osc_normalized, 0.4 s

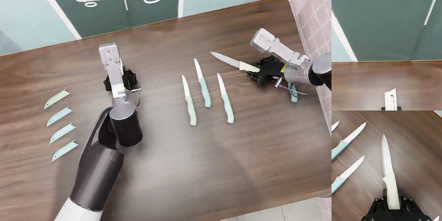R 462 -299 18, 38 37 -85, 70 -72 0, 22. L 543 77 15, 71 1 -71, 1 -100 0, 22. Camera 260 9 951, 15 -4 -99, -23 -97 0

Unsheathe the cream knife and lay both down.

[-0.001, 0.003, 0.193, -0.004, 0.001, 0.001, 1.00, -0.044, -0.002, 0.132, 0.000, 0.001, -0.015, 1.00]
